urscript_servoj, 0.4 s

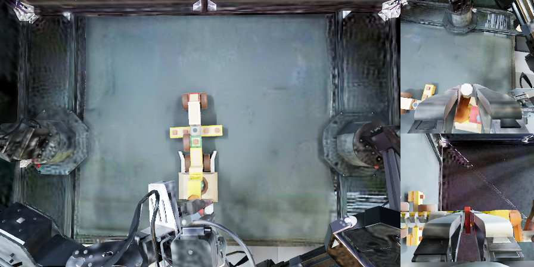R joints 42 44 -17 -87 101 28, -167 20 183, 86 51 3, -2 -2 100, 6. L joints -24 0 -2 29 55 -44, -124 -6 294, 12 -70 -71, -98 -17 0, 13. Camera -1 1 700, 4 2 -100, 1 -100 -2
servoj([0.7287, 0.7666, -0.2991, -1.5135, 1.7632, 0.4890]) # right
rq_move(228) # right
servoj([-0.4224, 0.0040, -0.0276, 0.5136, 0.9640, -0.7763]) # left
rq_move(202) # left

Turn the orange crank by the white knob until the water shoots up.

servoj([0.7284, 0.7909, -0.2942, -1.5029, 1.7569, 0.5086]) # right
rq_move(255) # right
servoj([-0.3902, 0.0127, -0.0297, 0.4973, 0.9778, -0.7725]) # left
rq_move(255) # left
